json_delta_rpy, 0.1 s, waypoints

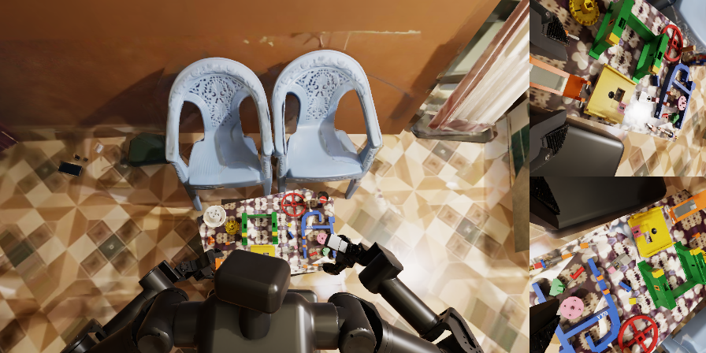R 247 -267 204, 17 39 -90, 92 -39 0, 82. L 214 157 143, 27 -61 -75, -90 -43 2, 63. Camera 35 -27 1405, 43 2 -90, 2 -100 -1

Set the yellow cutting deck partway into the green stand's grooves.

{"right": {"position": {"x": -0.7, "y": 0.1, "z": -0.2}, "rotation": {"roll": -0.2, "pitch": -0.1, "yaw": -0.4}}, "left": {"position": {"x": -12.1, "y": -57.9, "z": -49.0}, "rotation": {"roll": -5.0, "pitch": -2.6, "yaw": -15.4}, "grip": 0.46}}
